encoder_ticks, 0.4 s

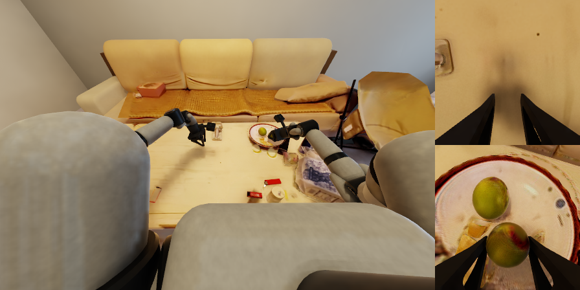R joints -17 36 -8 -93 22 49 -23, 634 -284 55, 62 24 -75, 38 -93 1, 52. L joints -36 42 -37 -96 -13 19 -79, 546 142 86, -4 -36 -93, -99 14 -1, 33. Torso joints 280. Base. Camera 63 61 565, 69 0 -72, 0 -100 -1
1859,2457,1955,988,2299,2611,1787,52,1643,2527,1632,954,1896,2259,1150,33,280,0,0,2048

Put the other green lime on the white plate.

1859,2456,1954,990,2295,2604,1784,67,1643,2527,1632,954,1896,2259,1150,34,280,0,0,2048
